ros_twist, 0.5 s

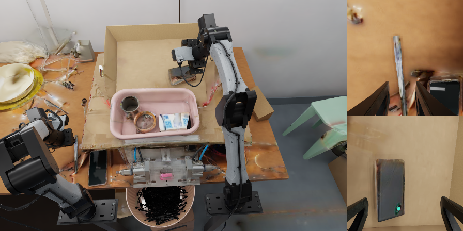R 524 -123 298, 43 46 -78, 81 19 56, 96. L 282 392 90, 35 -3 -94, 11 -99 7, 35. Camera -178 -35 910, 57 -3 -82, -5 -100 0

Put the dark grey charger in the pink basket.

right_twist: {linear: {x: 0.022, y: 0.002, z: -0.106}, angular: {x: -0.04, y: 0.16, z: -0.03}}
right_gripper: {position: 0.096}
left_twist: {linear: {x: 0.000, y: 0.000, z: 0.000}, angular: {x: 0.00, y: 0.00, z: 0.00}}
left_gripper: {position: 0.035}
